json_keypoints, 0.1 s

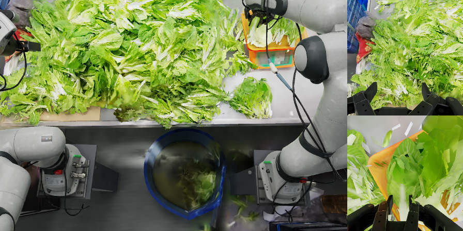R 652 -365 143, -3 2 -100, -34 -94 -1, 35. L 344 527 379, 45 -1 -89, -2 -100 1, 89. Camera -152 -13 1193, 31 1 -95, 3 -100 0
{"right": {"points": [655.6, -367.0, 262.9, 661.6, -339.3, 143.2, 643.2, -390.8, 142.8]}, "left": {"points": [290.1, 528.8, 486.1, 343.2, 472.5, 379.3, 345.4, 581.7, 378.8]}}

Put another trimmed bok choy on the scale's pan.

{"right": {"points": [624.6, -376.0, 300.5, 627.0, -348.1, 180.7, 611.3, -400.4, 180.6]}}
